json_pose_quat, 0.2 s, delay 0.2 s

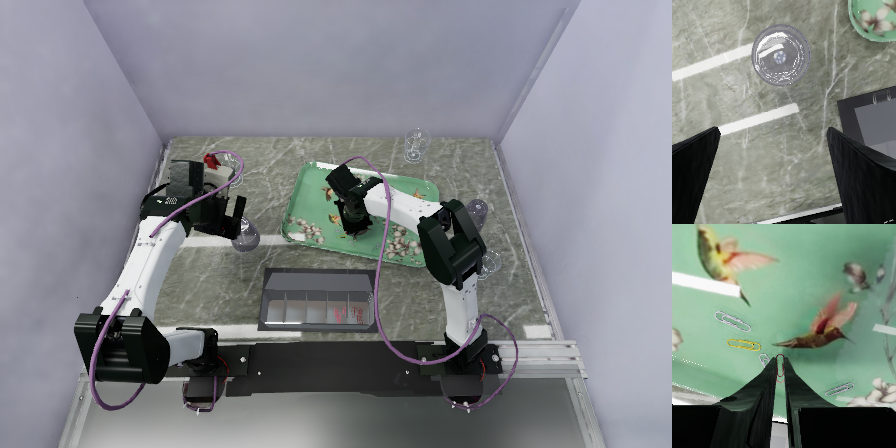R 350 -57 34, 34 7 -94, 26 -97 3, 5. L 290 276 168, 54 -16 -83, -29 -96 -1, 86. Camera -178 6 948, 52 -1 -86, -1 -100 1
{"right": {"position": [0.350, -0.057, 0.034], "rotation": [0.010, -0.975, -0.131, -0.177], "gripper": 0.005}, "left": {"position": [0.290, 0.276, 0.168], "rotation": [0.038, 0.945, -0.144, 0.293], "gripper": 0.086}}

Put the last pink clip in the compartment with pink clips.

{"right": {"position": [0.351, -0.054, 0.060], "rotation": [0.021, -0.972, -0.129, -0.196], "gripper": 0.000}, "left": {"rotation": [0.039, 0.944, -0.144, 0.293]}}
